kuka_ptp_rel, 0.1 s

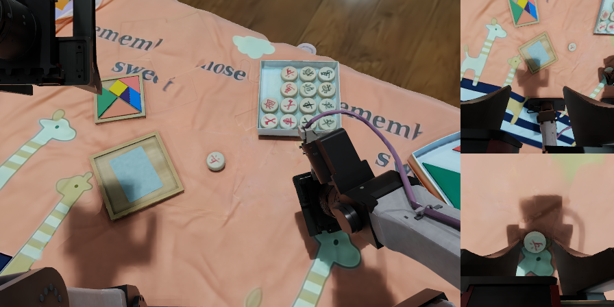R joints 27 76 27 -19 4 10, 196 -108 20, 36 11 -93, 28 -96 -1, 54. L joints 11 86 109 -88 5 11, 273 249 330, 43 -1 -90, -2 -100 0, 87. Camera -3 3 718, 42 8 -91, 3 -100 -8

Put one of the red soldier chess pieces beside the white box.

R: PTP_REL {A1 0.03, A2 -0.01, A3 0.01, A4 -0.13, A5 0.19, A6 0.47}
R: GRIP(51.3)
